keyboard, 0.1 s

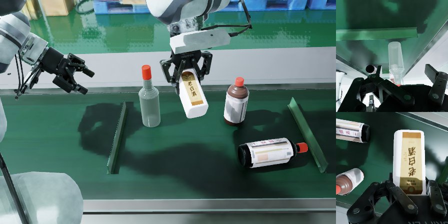R 38 464 633, 5 99 -14, -95 1 -30, 56. L -277 527 760, 75 67 -1, 4 -3 100, 88. Camera 702, -2 66 76, 100 4 0

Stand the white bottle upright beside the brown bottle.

R> d17 r22 w8 i3 q5 j2 x40
